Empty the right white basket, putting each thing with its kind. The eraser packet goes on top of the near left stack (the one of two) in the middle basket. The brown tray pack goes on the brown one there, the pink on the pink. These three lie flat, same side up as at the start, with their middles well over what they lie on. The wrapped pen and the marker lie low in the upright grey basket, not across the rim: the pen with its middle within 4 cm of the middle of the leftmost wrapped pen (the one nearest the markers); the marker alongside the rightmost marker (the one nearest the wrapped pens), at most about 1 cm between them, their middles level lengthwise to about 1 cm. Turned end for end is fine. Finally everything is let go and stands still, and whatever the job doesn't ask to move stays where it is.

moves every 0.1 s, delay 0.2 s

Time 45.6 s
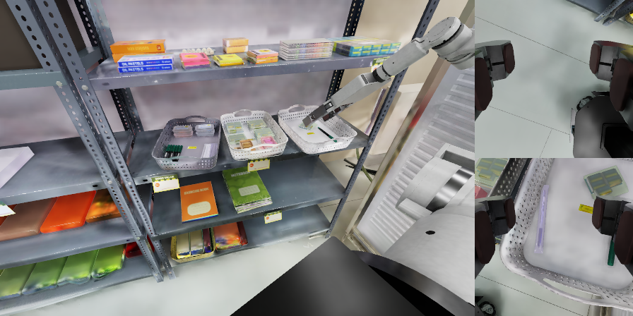C538 R583603449461577550585509552101e644499316 L344652268487596525583497555102e339613199 E467538

R512501510506495504500e514517499
R512503510505496504500e513517499
R510502508505497503500e512516500
R510502508505497502500e511515499
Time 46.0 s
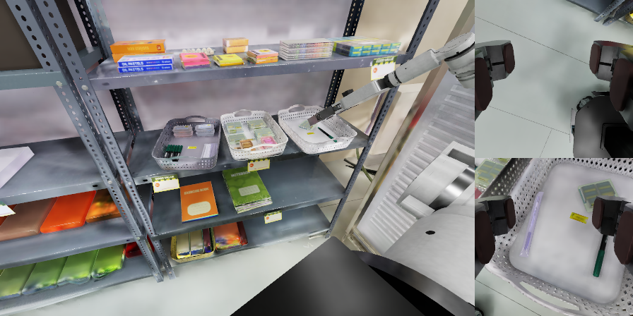C538 R588604454453571553580509559101e650506315 L344652268487596525583497555102e339613199 E467538

R509502508505497502500e509514500
R509503508505498502500e508513500
R507502507504498502500e507511500
R506502506504498502500e506510501
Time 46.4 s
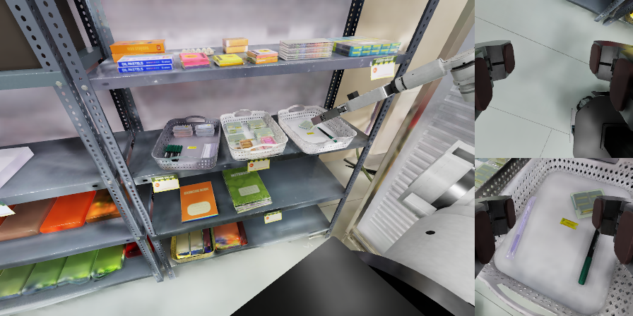C538 R592605457449565556577506563101e654512315 L344652268487596525583497555102e339613199 E467538

R506502505504499501500e505508500
R505502503502499501500e504506500
R503501502e502505501
R502501502501500500500e502503500
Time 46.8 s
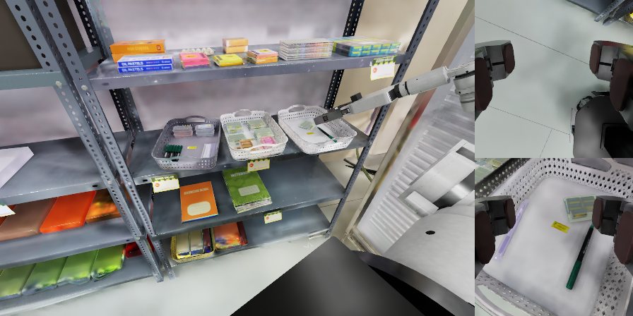C538 R594605459446561558576504565101e656515315 L344652268487596525583497555102e339613199 E467538

Re501501499
hold
hold
hold
